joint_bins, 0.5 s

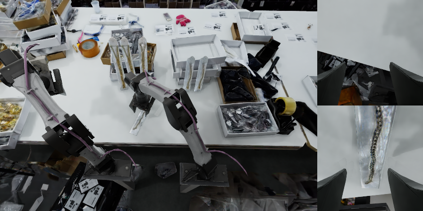R joints 45 132 112 -66 1 62, 295 105 39, 5 3 -100, -30 -95 -4, 64. L joints 47 89 103 -76 14 23, 239 446 270, 48 17 -86, 34 -94 1, 70. Camera -153 -22 878, 51 3 -86, 5 -100 0

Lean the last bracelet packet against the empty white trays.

128 127 126 129 128 128 187 128 128 128 128 128 128 204
